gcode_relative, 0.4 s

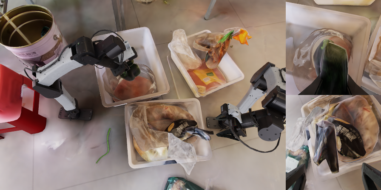R -97 -291 306, -10 70 -71, 95 -16 -28, 78. L 147 127 343, 33 -46 -82, -84 -54 -4, 22. Camera -282 28 1020, 39 2 -92, 6 -100 1

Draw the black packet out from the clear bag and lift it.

T1 G91 G1 X-4.8 Y-0.2 Z0.3 A0.2 B0.5 C0.0 S78.2
T2 G91 G1 X0.0 Y0.0 Z0.0 A0.0 B0.0 C0.0 S0.0
